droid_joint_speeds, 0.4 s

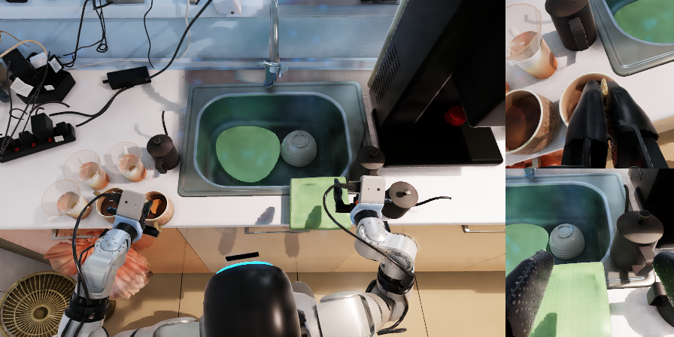R joints -6 -37 -43 -42 107 79 -62, 273 -267 168, 89 -17 -43, -19 -98 -1, 78. L joints -4 77 19 -27 -71 60 -3, 309 234 139, 78 -21 -59, -38 -91 -18, 2. Camera 11 -5 862, 44 -4 -90, -14 -99 -3

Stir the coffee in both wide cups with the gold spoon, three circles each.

[0.00, 0.00, 0.00, 0.00, 0.00, 0.00, 0.00, 0.00, -0.19, 0.06, -0.26, 0.25, 0.16, -0.13, -0.19, 1.00]
